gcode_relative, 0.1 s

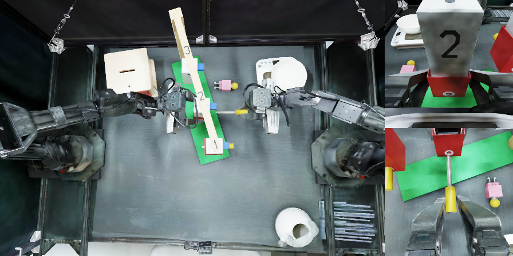R 136 -116 145, -1 71 -70, 100 -1 -3, 15. L 139 15 135, -2 -89 -45, -100 2 1, 49. Camera 3 2 851, 11 5 -99, 1 -100 -5

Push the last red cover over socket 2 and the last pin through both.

T1 G91 G1 X0.3 Y1.1 Z0.0 A0.2 B-0.1 C-0.1 S0.0
T2 G91 G1 X0.0 Y-0.3 Z3.1 A0.0 B0.0 C0.0 S37.6
